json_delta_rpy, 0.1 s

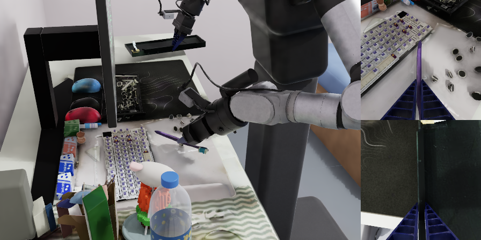R 165 -625 52, 49 7 -87, 16 -99 1, 12. L 263 67 45, 54 -57 -63, -73 -68 -1, 9. Camera 444 1051 688, -16 -85 -50, -98 18 0

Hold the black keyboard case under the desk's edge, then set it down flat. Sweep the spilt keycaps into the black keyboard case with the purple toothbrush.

{"right": {"position": {"x": -13.3, "y": 8.5, "z": -0.8}, "rotation": {"roll": 0.2, "pitch": 0.2, "yaw": 3.4}, "grip": 0.00}, "left": {"position": {"x": 4.4, "y": -6.9, "z": 0.2}, "rotation": {"roll": 0.0, "pitch": -0.2, "yaw": -3.1}, "grip": 0.00}}
